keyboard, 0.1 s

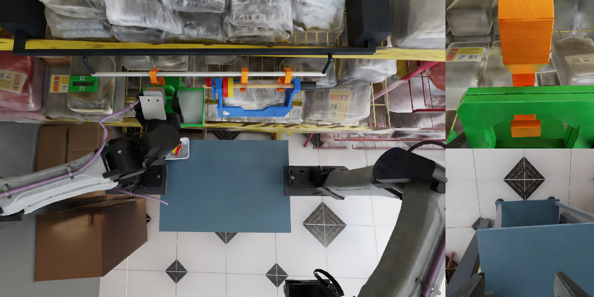R 159 540 -254, -11 98 -19, -99 -11 3, 43. L -171 577 221, 3 29 96, 100 -1 -2, 64. Camera 775, -2 99 13, 100 2 0

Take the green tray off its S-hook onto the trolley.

L> s1 x41
